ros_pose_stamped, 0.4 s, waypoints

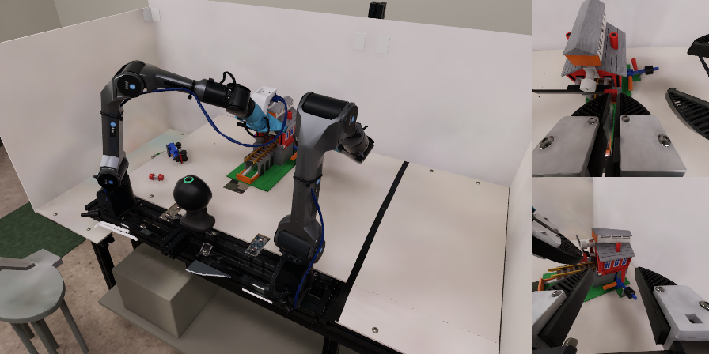R 402 -127 314, 56 79 -25, 82 -51 25, 69. L 364 -18 290, 71 -3 -70, -4 -100 0, 8. Camera -543 -509 840, 71 40 -57, 49 -87 0
right_pose: {position: {x: 0.4015, y: -0.1266, z: 0.3137}, orientation: {x: -0.649, y: -0.449, z: -0.578, w: 0.207}}
right_gripper: {position: 0.0695}
left_pose: {position: {x: 0.3637, y: -0.0183, z: 0.2901}, orientation: {x: 0.922, y: -0.018, z: 0.388, w: 0.009}}
left_gripper: {position: 0.0081}

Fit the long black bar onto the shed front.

right_pose: {position: {x: 0.4015, y: -0.1266, z: 0.3136}, orientation: {x: -0.649, y: -0.450, z: -0.578, w: 0.207}}
right_gripper: {position: 0.0698}
left_pose: {position: {x: 0.3707, y: -0.0188, z: 0.2901}, orientation: {x: 0.921, y: -0.019, z: 0.389, w: 0.009}}
left_gripper: {position: 0.0000}
